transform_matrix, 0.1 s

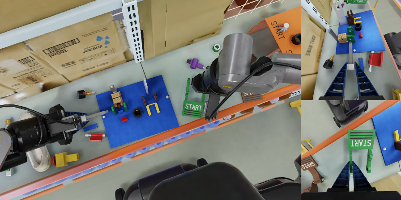R 321 -227 48, 1 2 -100, 46 89 2, 8. L 361 192 46, 11 -70 -70, -98 3 -18, 22. Camera 205 11 846, 18 -6 -98, -33 -94 0
right matrix: -0.886 0.464 0.006 0.321 0.464 0.886 0.021 -0.227 0.005 0.021 -1.000 0.048; gripper: 0.008
left matrix: -0.146 -0.983 0.109 0.361 -0.712 0.028 -0.702 0.192 0.687 -0.180 -0.704 0.046; gripper: 0.022

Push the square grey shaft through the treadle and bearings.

right matrix: -0.943 0.326 0.062 0.304 0.330 0.942 0.067 -0.138 -0.036 0.084 -0.996 0.101; gripper: 0.000
left matrix: -0.145 -0.983 0.110 0.361 -0.712 0.027 -0.702 0.192 0.687 -0.180 -0.704 0.045; gripper: 0.000
